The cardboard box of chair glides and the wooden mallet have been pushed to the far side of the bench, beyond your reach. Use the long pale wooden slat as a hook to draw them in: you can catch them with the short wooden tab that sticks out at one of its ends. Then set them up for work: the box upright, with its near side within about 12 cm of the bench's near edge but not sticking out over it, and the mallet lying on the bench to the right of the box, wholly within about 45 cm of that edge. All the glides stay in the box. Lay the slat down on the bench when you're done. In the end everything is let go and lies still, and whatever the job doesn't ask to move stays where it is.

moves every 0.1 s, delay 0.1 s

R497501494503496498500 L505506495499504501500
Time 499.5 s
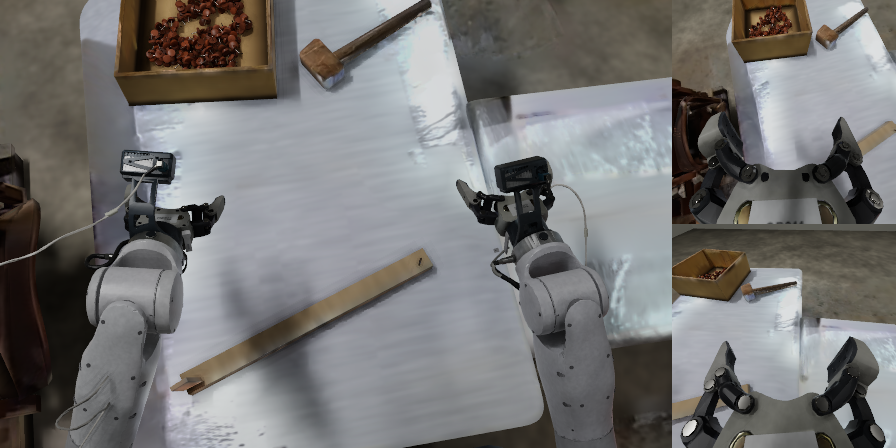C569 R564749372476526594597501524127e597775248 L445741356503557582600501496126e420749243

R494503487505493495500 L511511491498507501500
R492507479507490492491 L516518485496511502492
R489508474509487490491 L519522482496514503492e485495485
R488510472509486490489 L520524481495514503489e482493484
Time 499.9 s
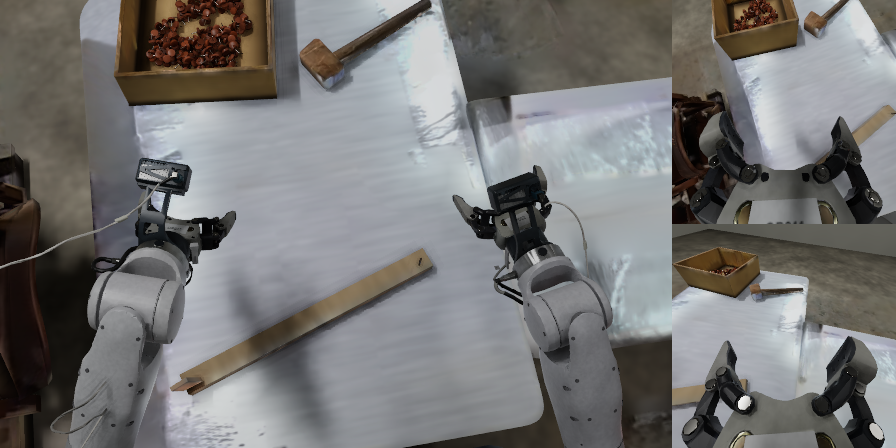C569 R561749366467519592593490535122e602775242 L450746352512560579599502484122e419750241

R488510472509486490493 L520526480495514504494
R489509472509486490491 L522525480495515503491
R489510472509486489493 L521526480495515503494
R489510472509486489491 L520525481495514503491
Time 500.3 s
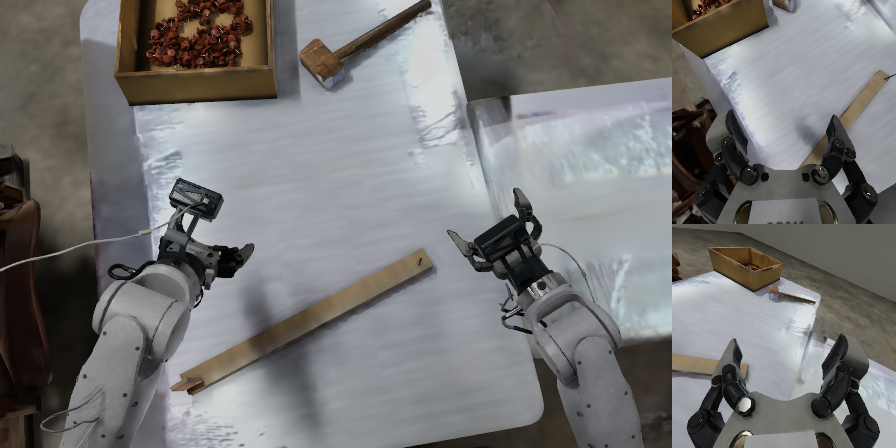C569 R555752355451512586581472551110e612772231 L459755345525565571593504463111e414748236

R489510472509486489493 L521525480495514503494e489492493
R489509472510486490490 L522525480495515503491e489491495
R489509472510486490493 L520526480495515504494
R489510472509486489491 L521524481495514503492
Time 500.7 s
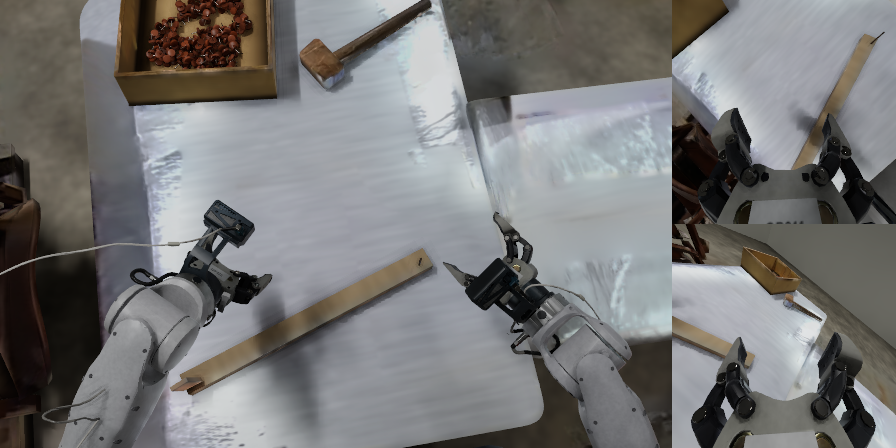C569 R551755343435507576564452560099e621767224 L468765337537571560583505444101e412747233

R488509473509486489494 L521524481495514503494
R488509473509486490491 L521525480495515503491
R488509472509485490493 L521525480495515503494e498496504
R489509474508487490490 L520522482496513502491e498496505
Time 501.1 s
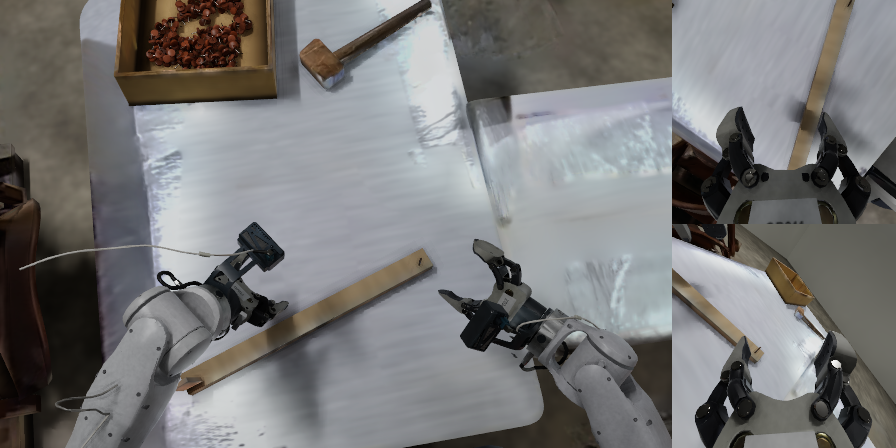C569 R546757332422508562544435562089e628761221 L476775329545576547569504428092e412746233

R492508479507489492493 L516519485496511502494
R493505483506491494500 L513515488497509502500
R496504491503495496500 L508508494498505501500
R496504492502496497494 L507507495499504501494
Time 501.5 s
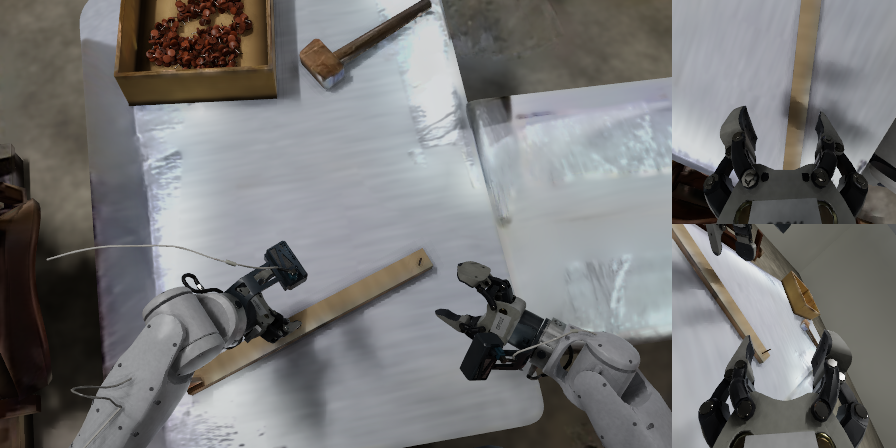C569 R543760325415510552528425561081e633756222 L482781323549579536558502418085e412746235

R495503490503495497494 L507507495499505501494
R496503490503495497500 L507508494498505501500e498496505
R497502492502496497500 L506506495498504501500e497495505
R497502493502497498500 L504505496499503501500
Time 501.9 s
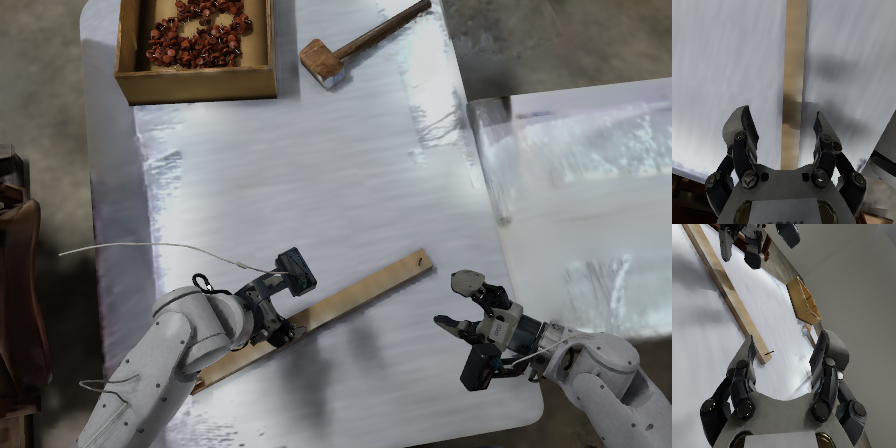C569 R541761321413512547521422559076e635754222 L485784321550581532553501415080e412746236

R497502493502497498500 L504505496499503501500
R497502494502497498500 L504505496499503501500
R497502494502497498500 L505505496499503501500
R498501496 L503503498
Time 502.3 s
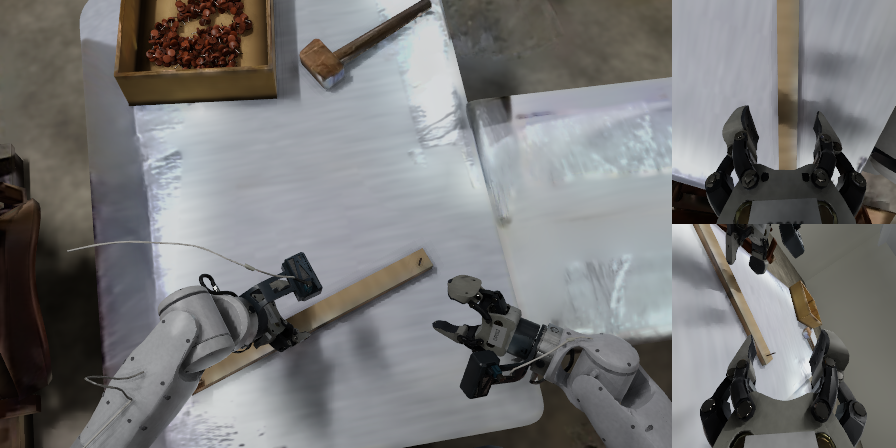C569 R540761319411513544516420557076e636752222 L487786320550582528549500413080e412745237

R499501497
R499500498
hold
hold
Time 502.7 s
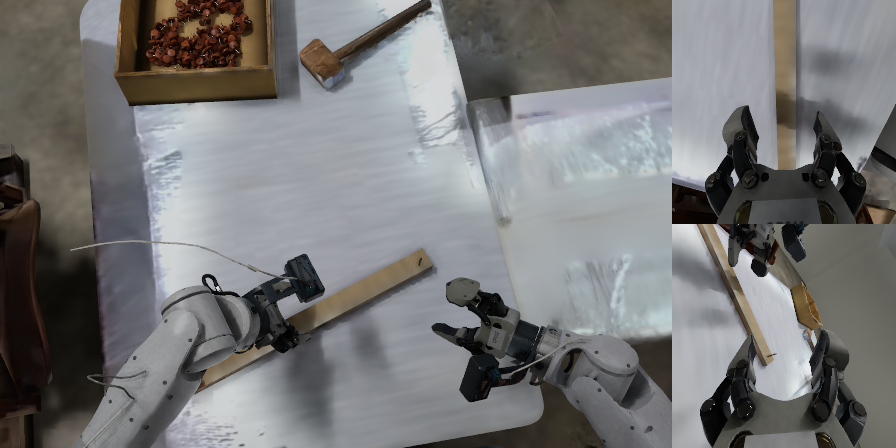C569 R540761318411513543515419557076e637752222 L487786319550582528548500412080e413745238

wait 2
L504510501
L508520503
L508527501
L505529499
L502525498499500499478
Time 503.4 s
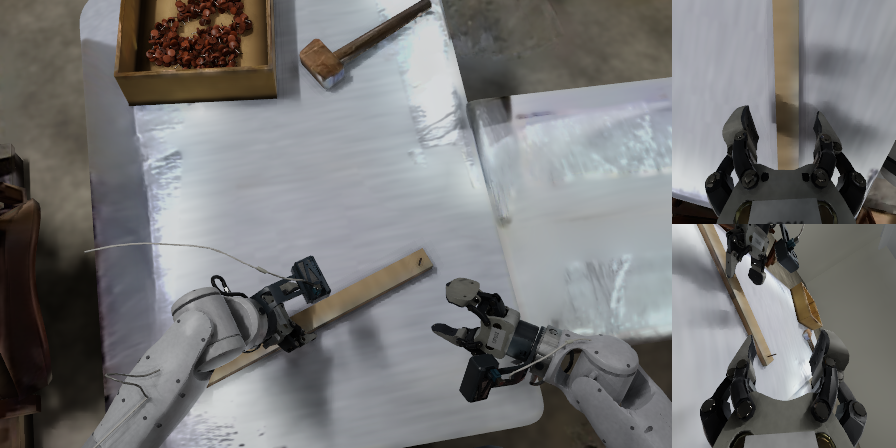C569 R540761318411513543515419557076e637752222 L489794321550582528548501412080e415748238

L501521498499500499478
L500513498499500500460
L501507498499500500460
L501503499500500500460
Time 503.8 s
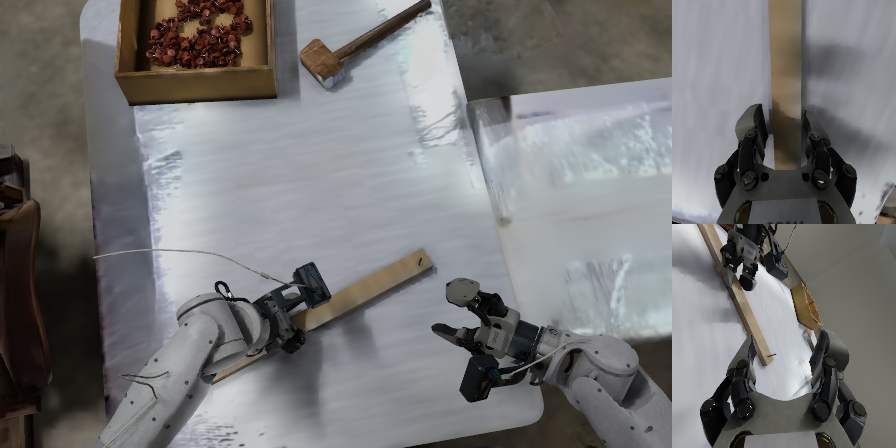C569 R540761318411513543515419557076e637752222 L490800321550582528548500412045e416749237

L500502499500500500460
L500502499500500500460
L500502499499500500460
L500490499
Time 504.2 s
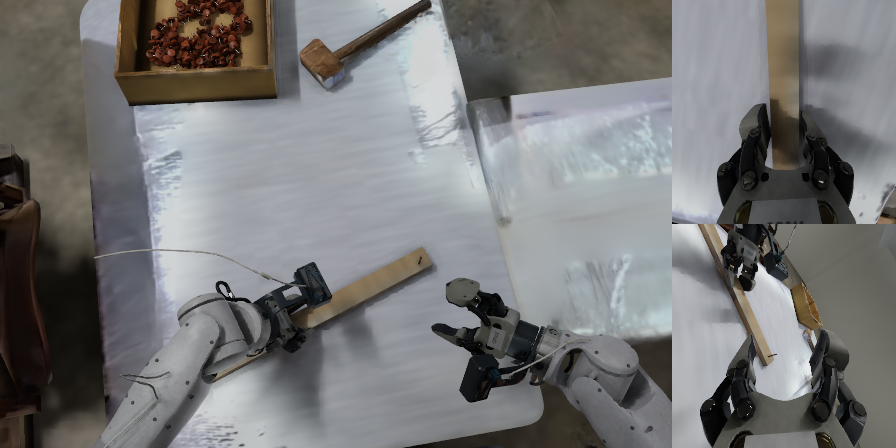C569 R540761318411513543515419557076e637752222 L490800321550582528548501412040e416749237

L500478499
R498503501502497498500 L500468500497501497490
R496506502504494496500 L501463500494502495490
R494509504506492494493 L499468500491503495490
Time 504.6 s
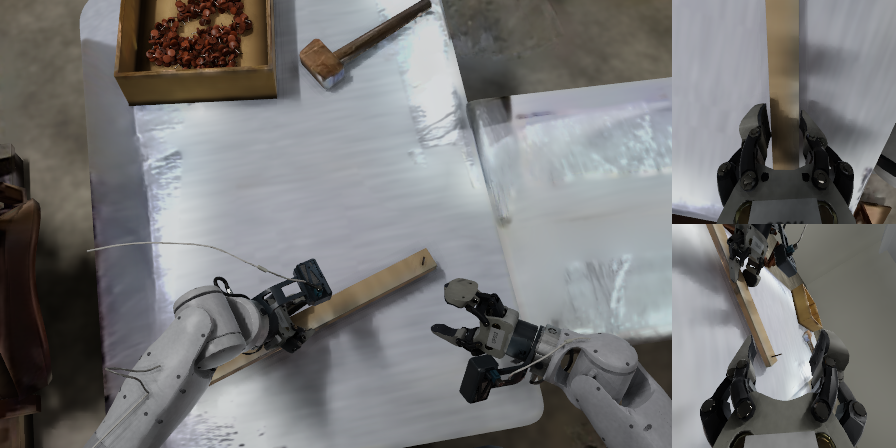C569 R539762318410514541512418556076e637751224 L491793318553582522546493412040e415747239

R493510505507490493493 L500472500489503494490
R496506504504494496495 L499483503493502497490e493483516
R497505505504495496494 L500485502494502497490e492480516
R495507503504493496495 L499486498491502496490
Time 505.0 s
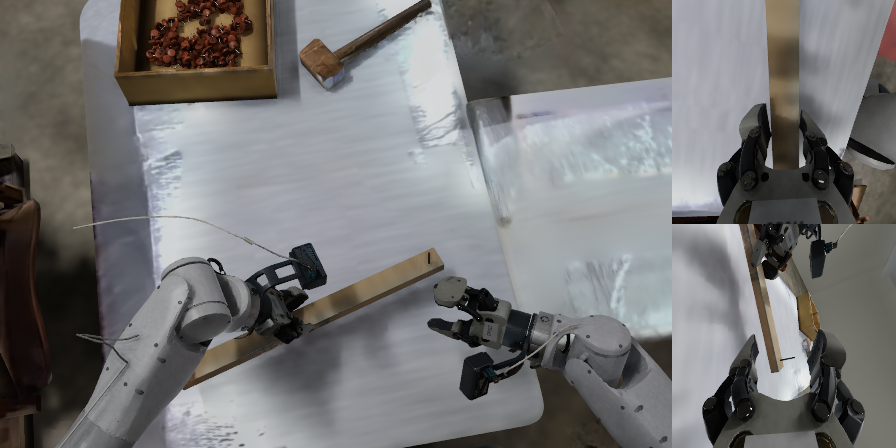C569 R537765319407519532500413550069e638751232 L491784317559580508541478412040e414742246

R495506504504494496500 L498486500492502496490
R497504503503497497500 L499491502496501498490e494484510
R498503501502497498495 L501491501497501498490e492481510
R498504501502496498495 L499492499496502499490
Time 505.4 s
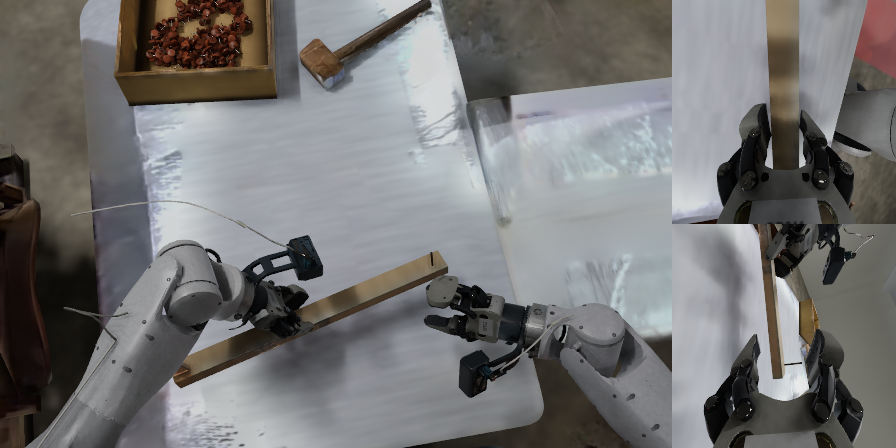C569 R536767320406522526492411545065e638751236 L491780316563577499538468413040e413737250

R497504502503496497500 L499491500495502498490
R497504503503496497500 L501490500495501497490
R497503502502496498500 L502490500495501497490e495482510
R498503502502497498500 L501491500496501498490e493479510
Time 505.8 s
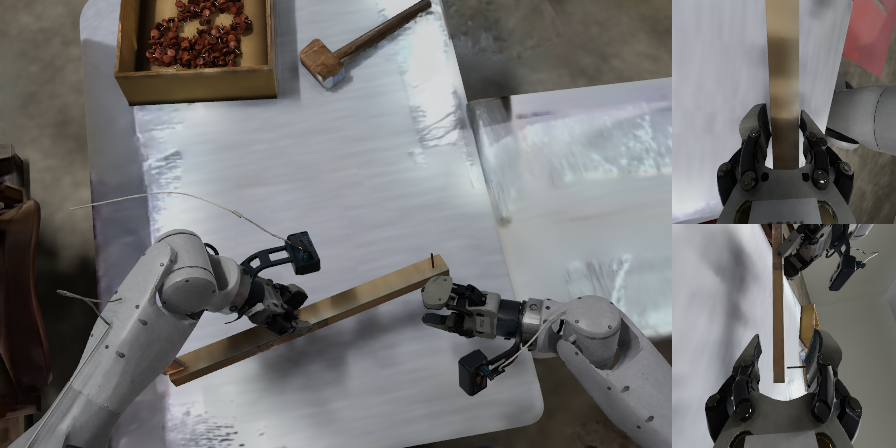C569 R535769321405524522486410541061e637751239 L492777315566575491535460415040e412733253

R499502501 L497496502
R499500501 L498498501
L500498501
L500497501
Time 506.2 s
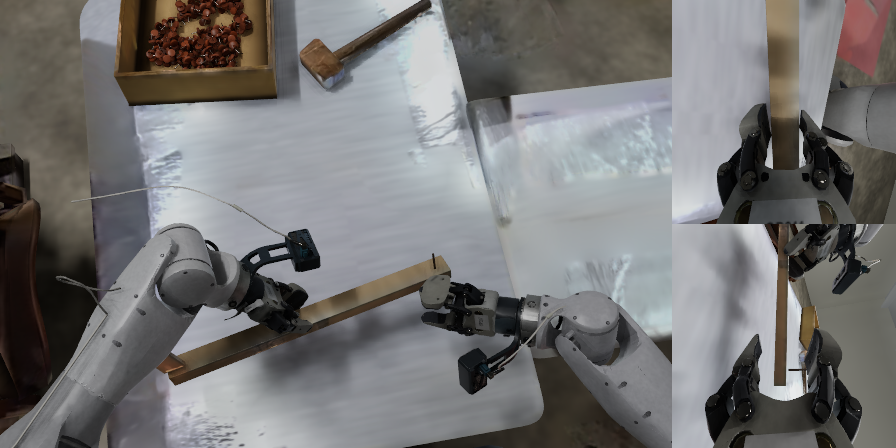C569 R534769321405525520484409539061e637751241 L491776315566575489534457416040e411729255

L501497501
L501497501
L501497501
hold
hold
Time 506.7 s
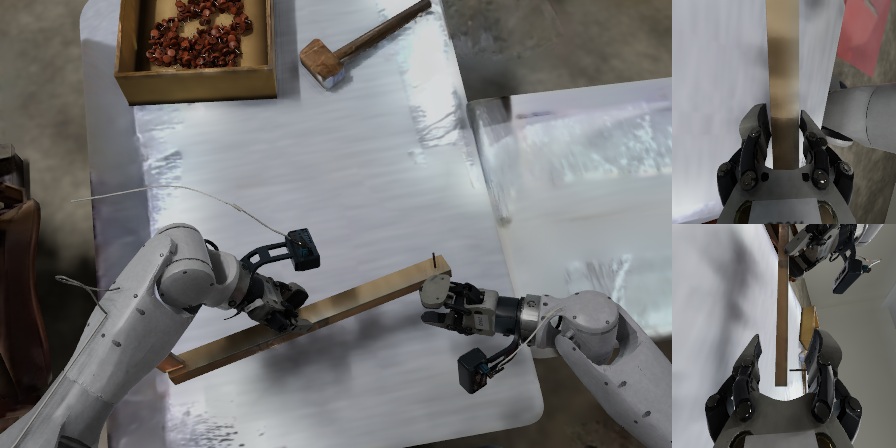C569 R534769321405525520484409539061e636751241 L491776315566574489534457416040e411729255

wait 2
R491506506
R483511512
R482512518
R487511523 Le495489502
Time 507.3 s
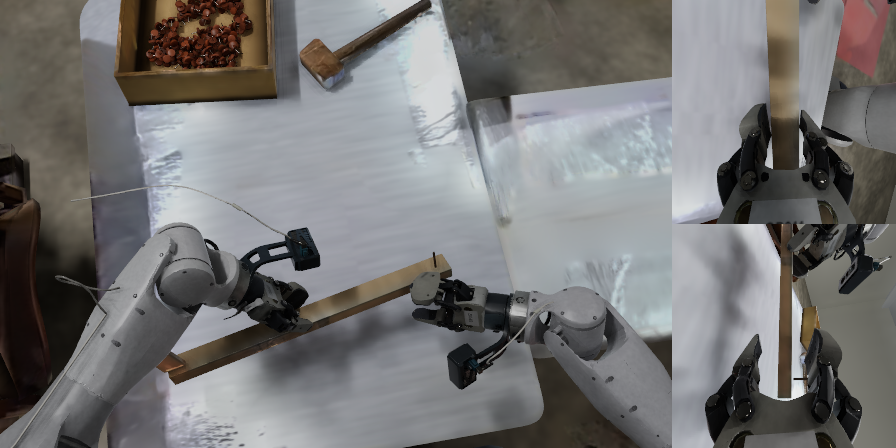C569 R530772324405525520484409539061e633754244 L491775315566574489534457416040e410728255

R491510522499500501484 Le494486503
R493509520499500501484 L498502499
R496505513500500500460 L500502499
R498502506501500500460
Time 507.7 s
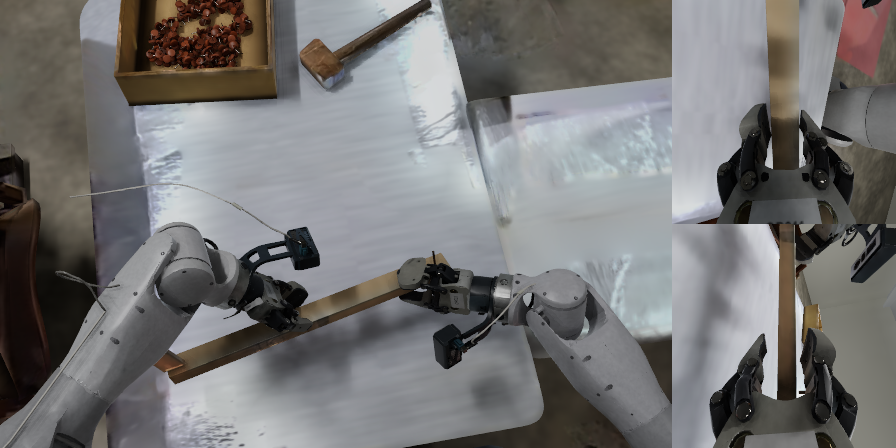C569 R527776332405525520485410540042e627758250 L491775316566574489534458416040e409726256

R499500502500500500465
R499500501500500500479 Le497492502
R500499500500500500479 Le497493501
R500499500500500500479
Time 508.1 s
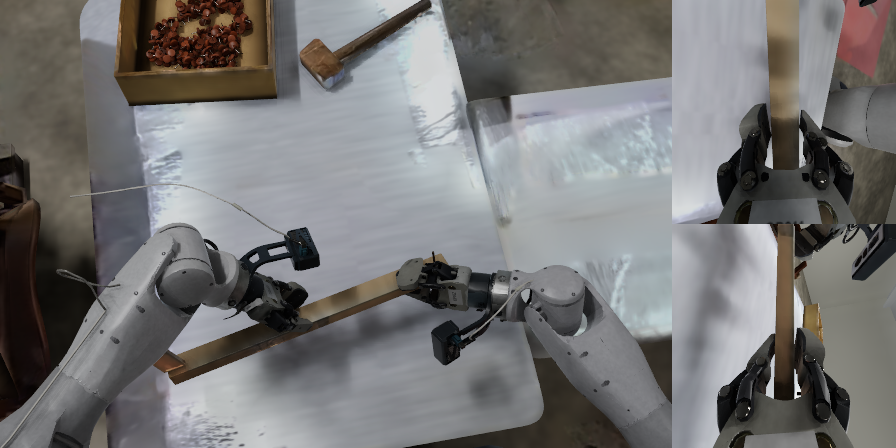C569 R526777333405525520484410540023e626758251 L491775316566574489534457416040e409725256

L500499500500500500532
L500499500500500500532
L500498500500500500528
L499499501500500500510
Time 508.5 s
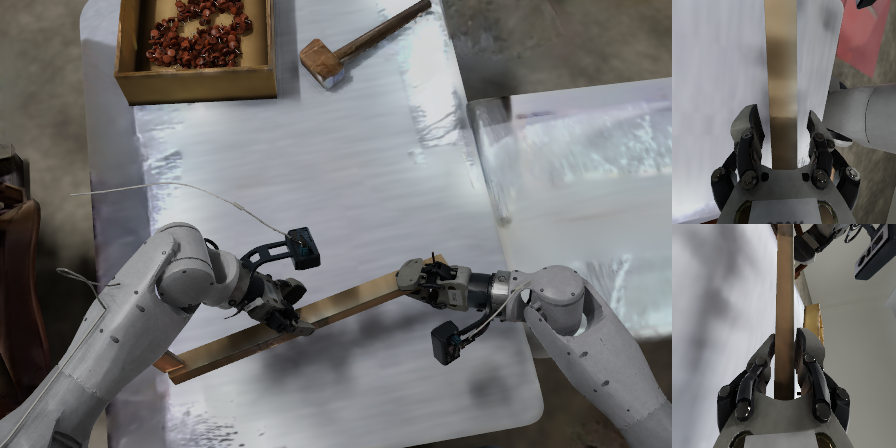C569 R526777333405526520484410540023e626758251 L492775316566574489534457416066e409723256

L494487506e497486504
L490475511e496479507
R501498502497503500490 L480471515504496501500
R501496503494505499490 L476473514506494500500
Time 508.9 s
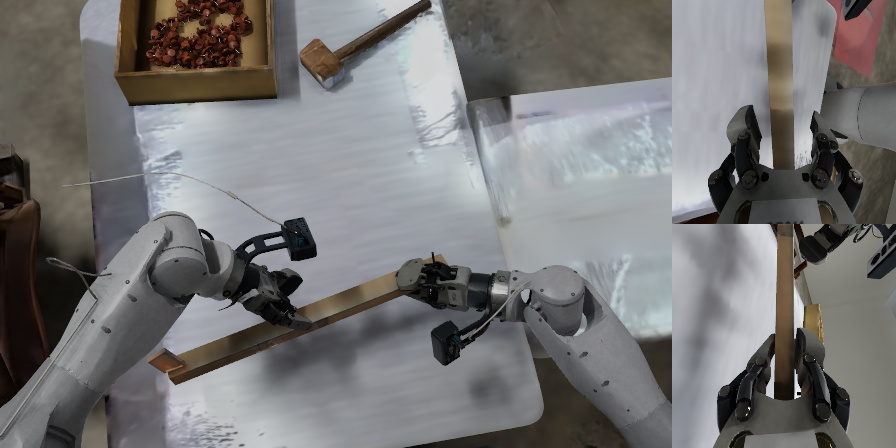C569 R526777333405526520484410541023e626758251 L490768318567573490533458416071e407719257

R501496501494504498490 L477478510506494500500
R502494502491506498490 L476480508508492500500
R503493505486509497490 L472481507510489499500
R503490506485510498490 L468482507510488499500
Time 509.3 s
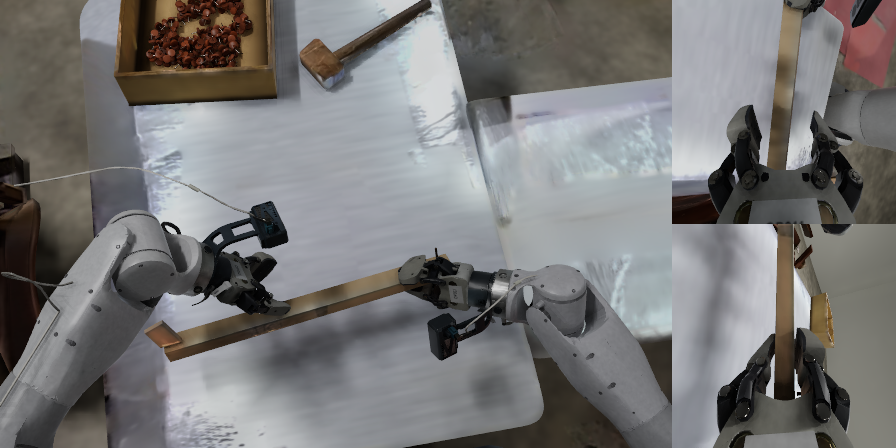C569 R528776334409533525485417554023e626759250 L481759322568573504542466415071e401714251

R502489505485510499490 L468483506510488499500
R503490505485511499490e495503503 L468482506510488499500
R503489506485511499490e496501506 L467482505510488499500
R503491505485510499490 L468482505511488499500
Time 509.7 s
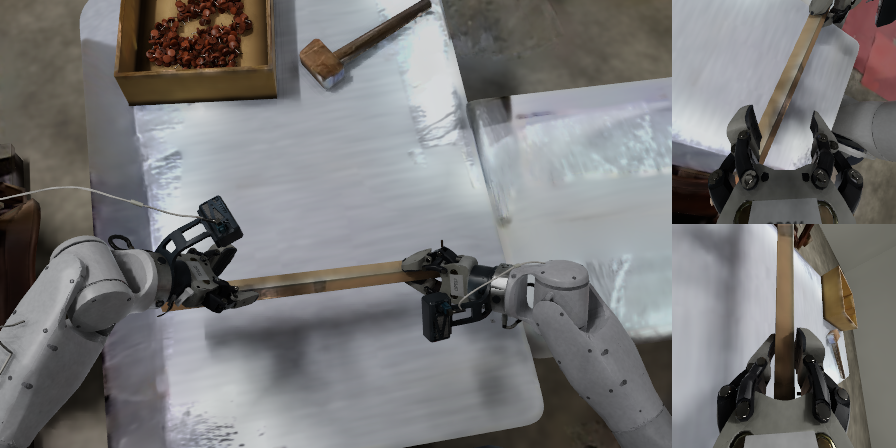C569 R529773336414542530493432573023e623762251 L468751325567569527555478419071e394709237

R502490506485510500490 L467483505511488499500
R502490507485510501490e502493512 L467483505510489499500
R503491507485510501490e509487514 L467483506510488499500
R504493506485510501490 L467483506510488499500
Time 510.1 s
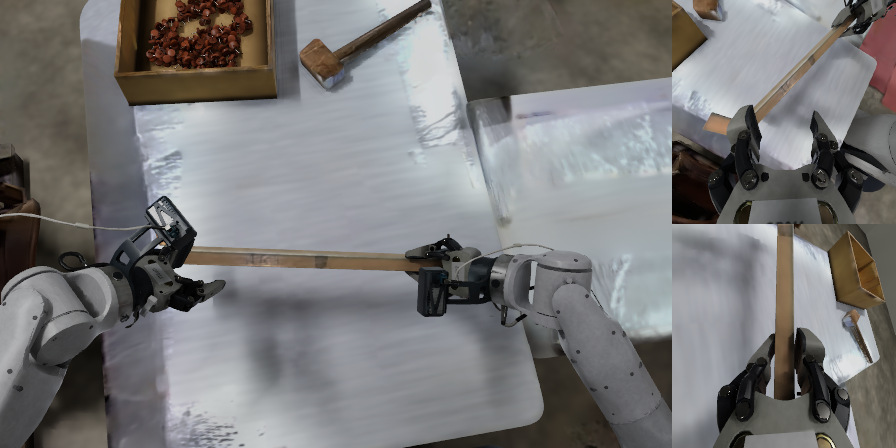C569 R530769339419549532506452587023e621761254 L456742328563562548567489426071e390703224

R504494506485511502490 L468483505510488499500
R503493506485511503490e508486512 L467483505510488499500
R503494506485511503490e508486512 L467483505510488499500
R504495507486511503490 L479492502505493500500
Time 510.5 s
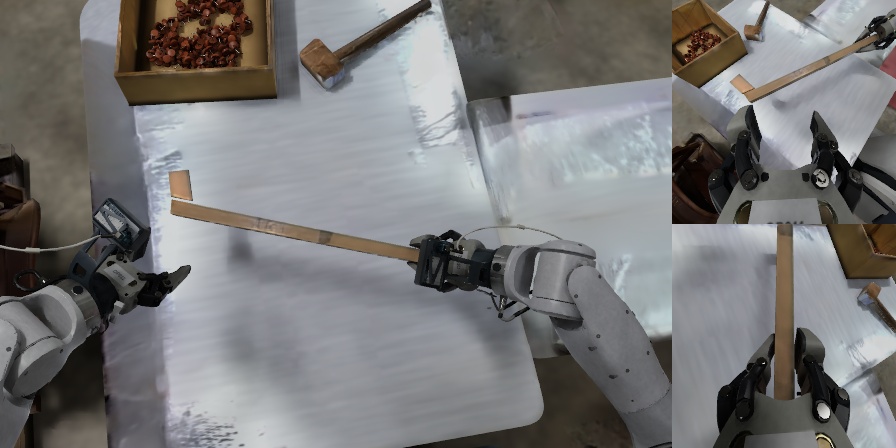C569 R531767341422554533522474594023e624757259 L444734331555551567578498438071e389697214

R504495507486510504490 L492501499
R504494506486511505490 L499503499
R503494507486512506490 L499503499
R503493506487512507490 L499503500
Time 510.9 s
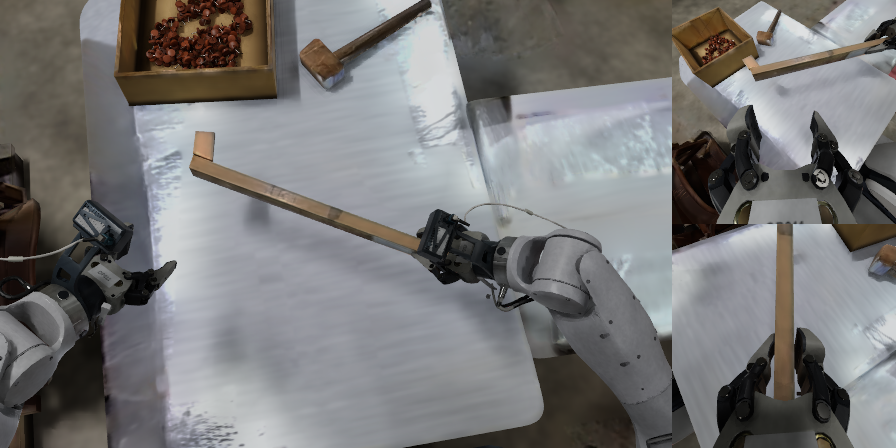C569 R533765343425557533538496592023e624755262 L440732331552549570580500440071e389694211

R503493506487512507490 L498503500
R504494506487512508490 L498502500
R503494506488512508490
R504494506488512509490
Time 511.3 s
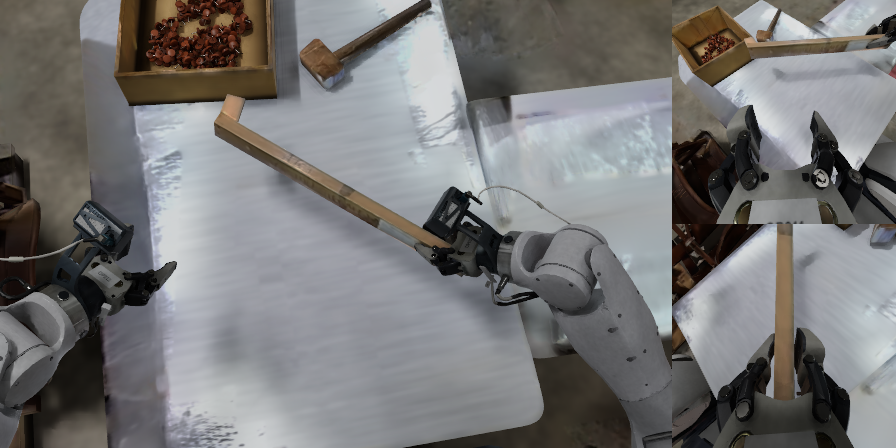C569 R535763345425556536553518583023e623756262 L440733331552549570580500440071e389695211

R503494505488512509490
R504495506489512510490
R503495506489512511490
R502495506490512511490
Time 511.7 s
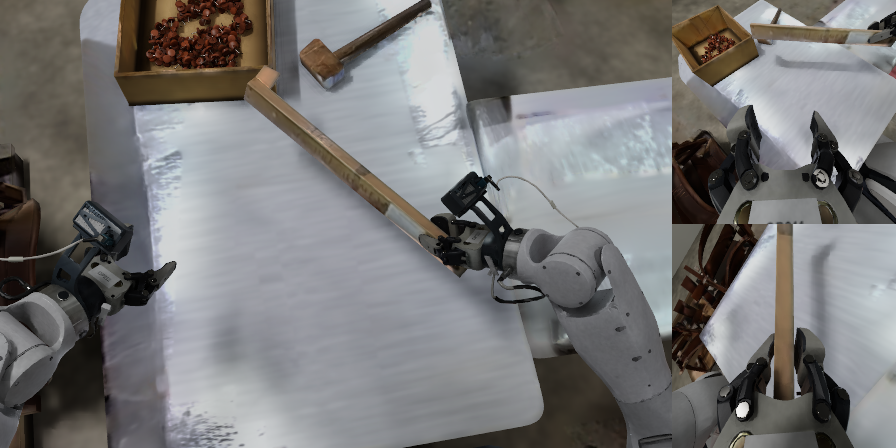C569 R536761347425553539563540567023e621758261 L440733331552549570580500441071e389695211

R502495507490512511490
R502496507491512512490
R502496507491512513490
R501497507491511514490
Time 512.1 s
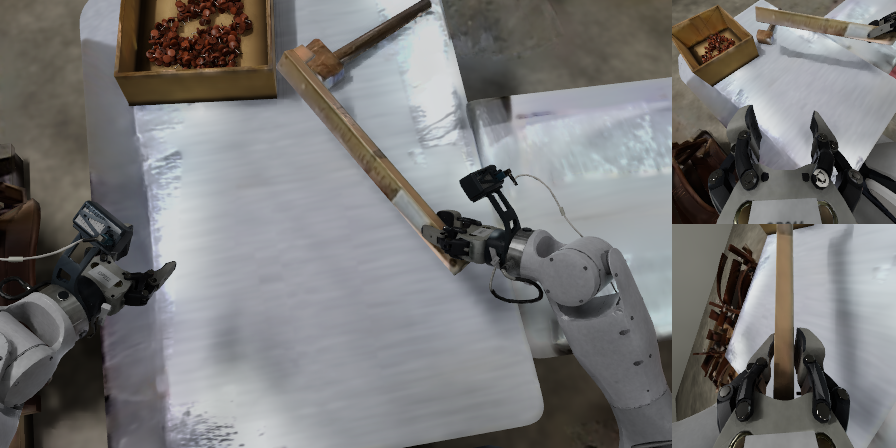C569 R537760349424547544565559548023e618761258 L440733331552549570580500441071e389695211

R500497508492511514490
R499498510492511514490
R498498510492510515490
R496499513492510516490
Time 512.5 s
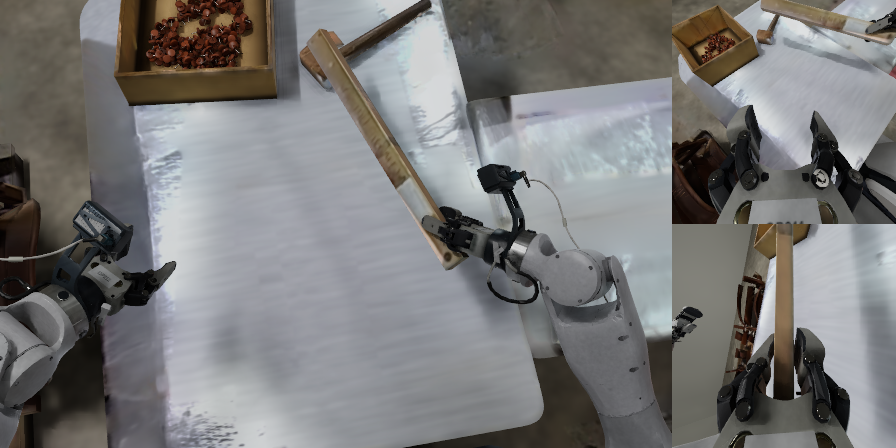C569 R536758353423538551557576529023e613766255 L440733331552549570580500441071e389695211

R494500515492510516490
R490500518493510516490
R487500520493509516490
R483500523493509516490
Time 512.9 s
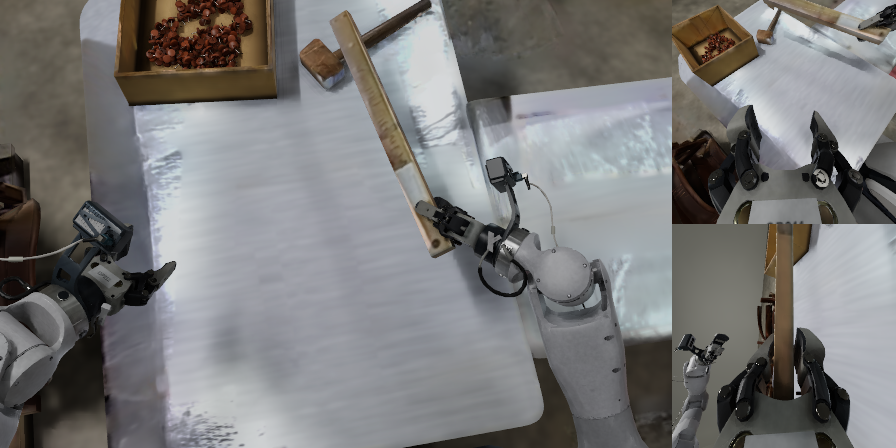C569 R533758359423528558542590512023e603771253 L440733331552549570580500441071e389695211

R481499525493509517490
R481498524494508516490
R483499522495506513490
R486498518497505511490
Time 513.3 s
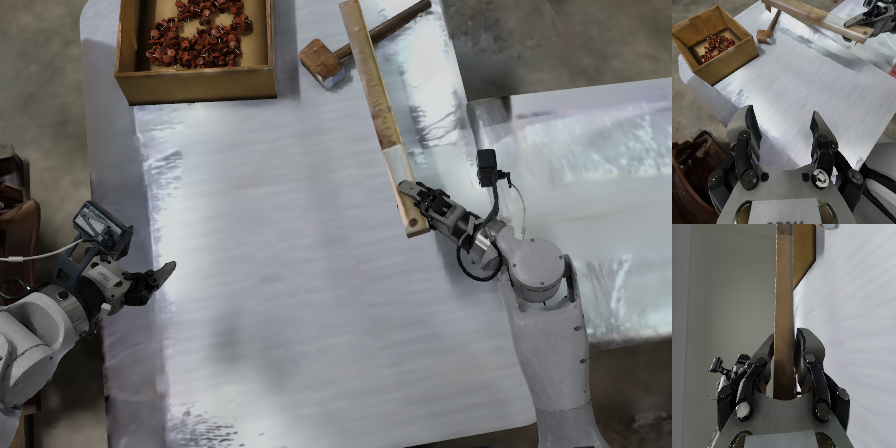C569 R526759368425517564522598499023e591774255 L440733331552549570580500441071e389695211

R492498511499503506490e481501503
R493498508499502505490
R493497509499502505490
R493498509499503505490
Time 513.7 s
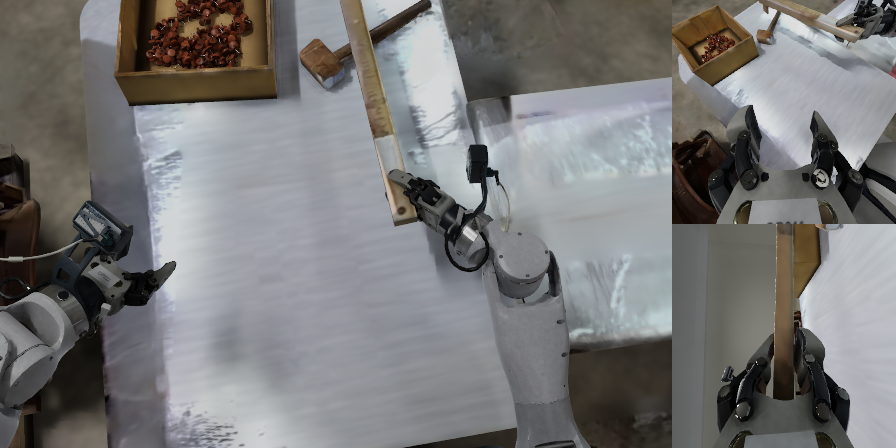C569 R523759372427513567512599494023e583774256 L440733331552549570580500441071e389695211

R494498508500502505490
R494498507500502504490
R495498507500502504490
R495497507500502504490
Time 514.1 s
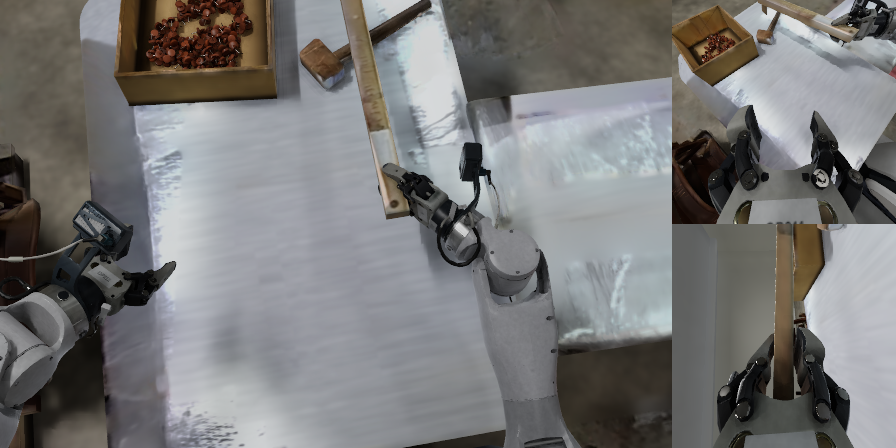C569 R520759375428510569506599492023e579774257 L440733331552549570580500441071e389695211

R495498506500501504490
R496497504
R498497502
R500497501
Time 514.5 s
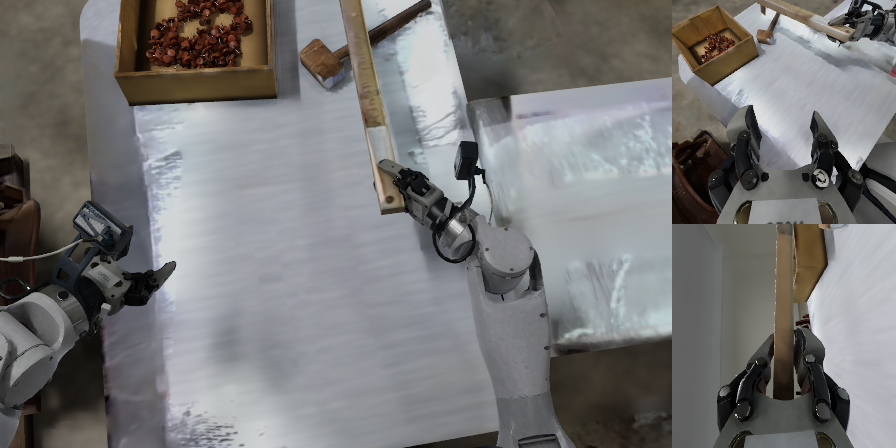C569 R519759377429508570502600491023e577773257 L440733331552549570580500441071e389695211

R500497501
R500497501
R499498500
hold
hold
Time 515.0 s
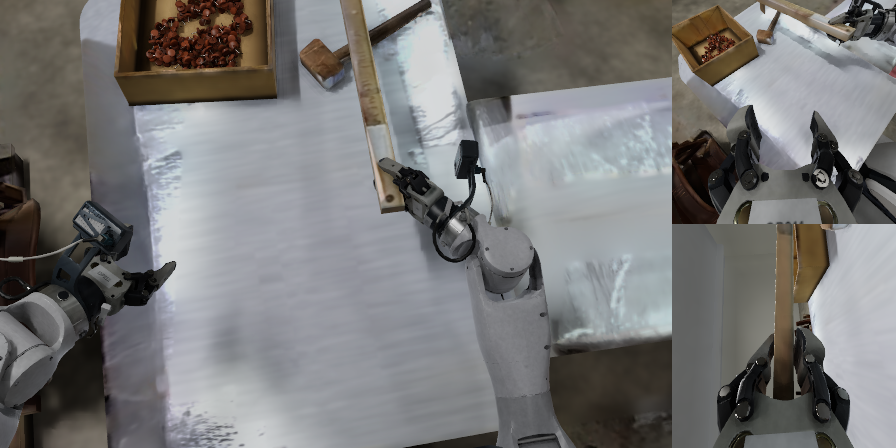C569 R519758377429507570502600492023e577773258 L440733331552549570580500441071e389695211

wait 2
R497508499499499499490
R493516498498498499490
R488528497496496498490
R485535496496495498490
R489528488497496498490
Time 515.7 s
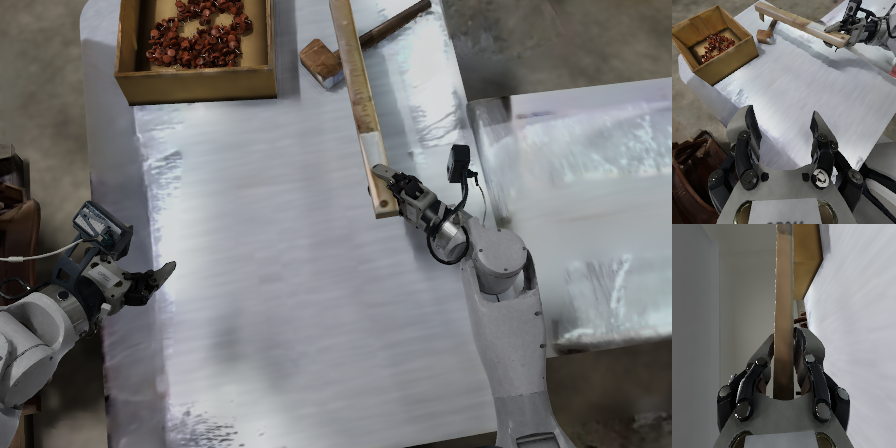C569 R516765377427510567503599489023e577773257 L440733331552549570580500441071e389695211

R494517480498498498490
R501508474
R506504471499498500490
R513502470
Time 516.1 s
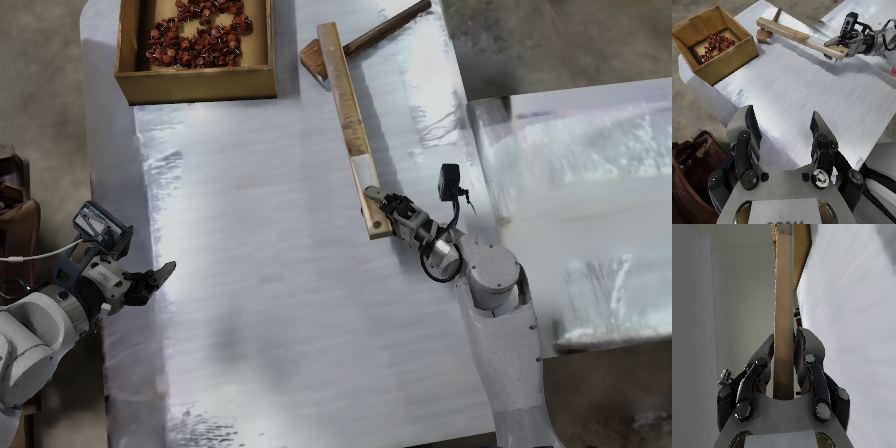C569 R514771369425512565505599487023e578775252 L440733331552550570580500441071e389695211

R517502470499497500490
R520503470500497499490
R522503471500497499490
R524503471
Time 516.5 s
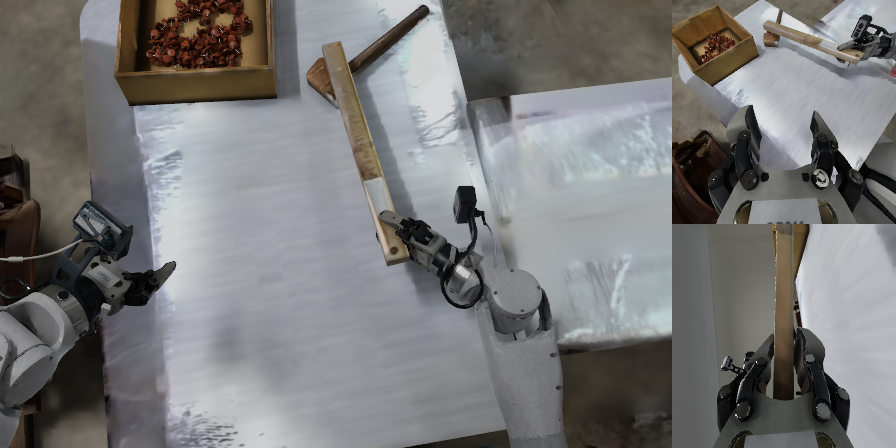C569 R521771357423512562506599488023e583778242 L440733331552550570580500441071e389695211

R525503472499498500490e512502474
R526503472499497500490
R526503472499497500490
R526503472
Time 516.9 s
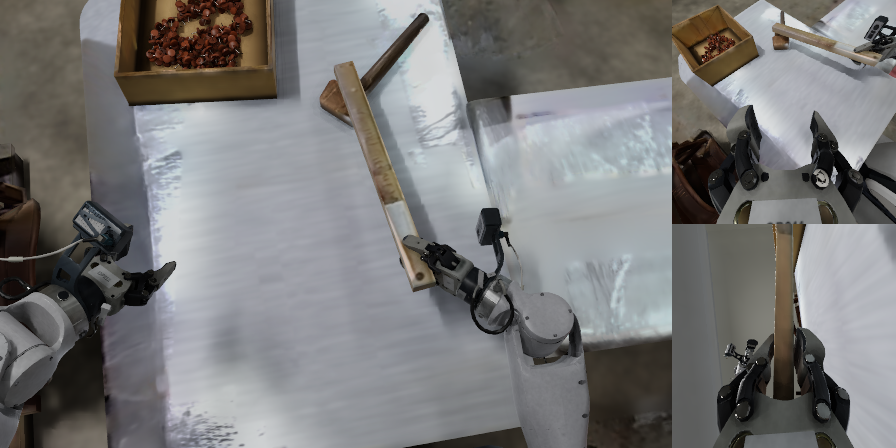C569 R530770346420512559505599488023e589779232 L440733331552550570580500441071e389695211

R526503472499498499490
R526503472499497499490
R526503472
R525504472499498499490
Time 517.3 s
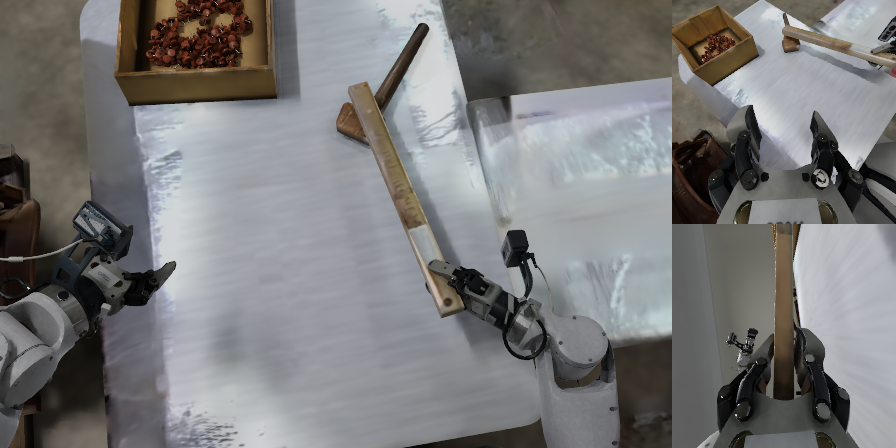C569 R540770336418512556506599488023e595777223 L440733331552550570580500441071e389695211

R525504472499497499490
R526504472499497499490
R526503472
R526503473499498499490
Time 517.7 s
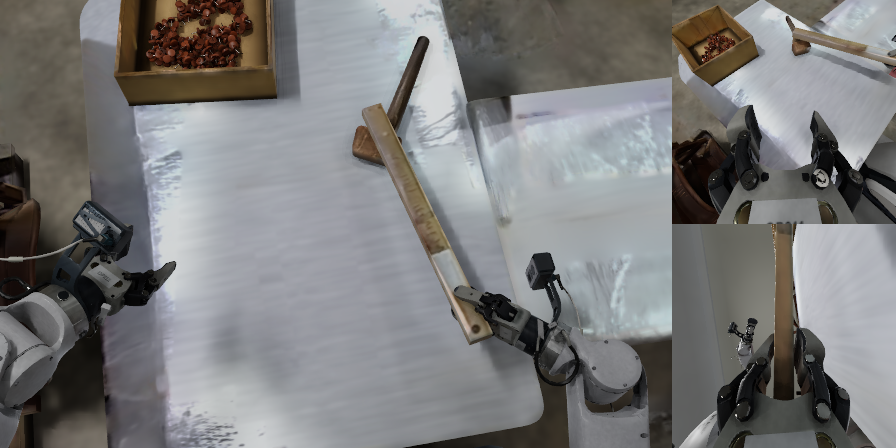C569 R550771325416512553507599488023e600775214 L440733331552550570580500441071e389695211

R526503473499497499490
R526503472e508490479
R525503472499498500490
R526503472499498500490
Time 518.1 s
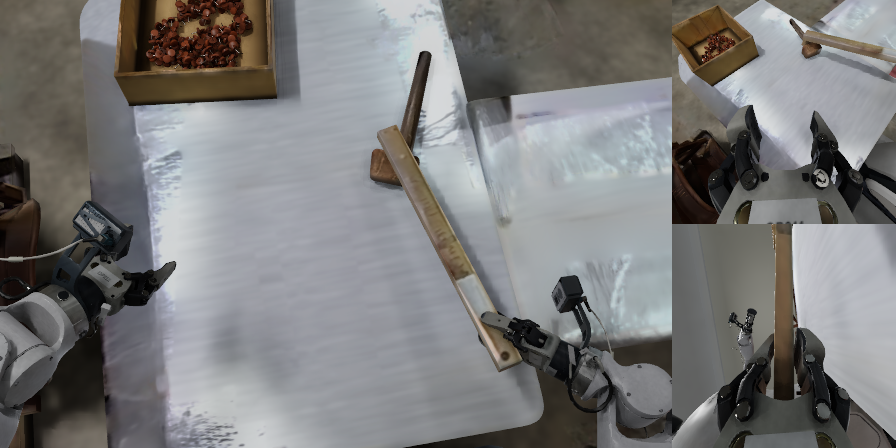C569 R559771314414512550508599489023e604771205 L440733331552550570580500441071e389695211

R526503472499498500490
R526503473498498499490e521480478
R526503473498498499490e525476478
R526505472498497499490
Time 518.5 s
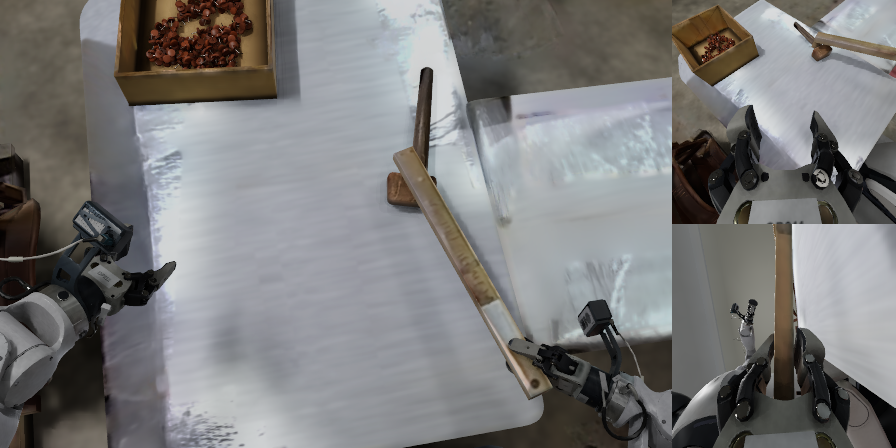C569 R569770304413511548507599490023e608765197 L440733331552550570580500441071e389695211

R526505471498497499490
R525502472499498499490e517476481
R525500473499498500490e520472481
R511484488502498501490
